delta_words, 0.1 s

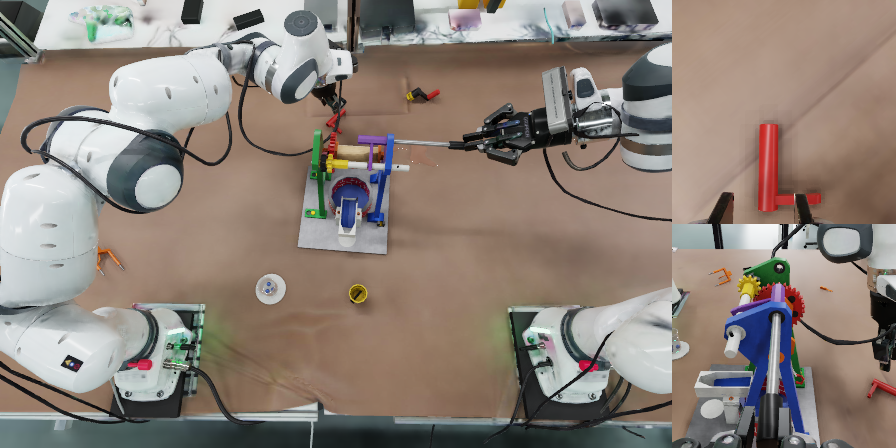R 266 609 391, -87 48 9, 8 -3 100, 16. L -39 840 670, 14 97 20, 75 3 -66, 38. Camera 930, -3 94 33, 100 3 0

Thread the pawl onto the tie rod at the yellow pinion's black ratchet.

R right 0 tipaway 0 close 16 L down 6 away 2 tipaway 0 close 1
